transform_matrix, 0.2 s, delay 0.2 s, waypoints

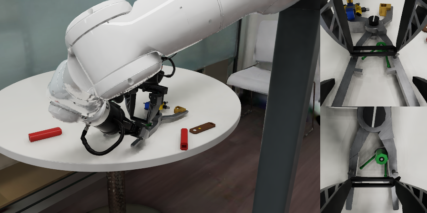R 385 70 50, 0 25 -97, -100 -1 0, 64. L 385 119 24, 1 -77 -64, -100 -1 -1, 106. Camera -180 770 465, 53 -75 -39, -82 -58 0
right matrix: 0.011 -1.000 -0.004 0.385 -0.968 -0.011 0.251 0.070 -0.251 0.001 -0.968 0.050; gripper: 0.064
left matrix: 0.000 -1.000 0.010 0.385 -0.643 -0.008 -0.766 0.119 0.766 -0.006 -0.643 0.024; gripper: 0.106

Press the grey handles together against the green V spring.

right matrix: 0.028 -1.000 -0.007 0.386 -0.967 -0.029 0.254 0.070 -0.254 0.000 -0.967 0.050; gripper: 0.023
left matrix: 0.013 -1.000 0.009 0.384 -0.644 -0.015 -0.765 0.114 0.765 0.004 -0.644 0.017; gripper: 0.107
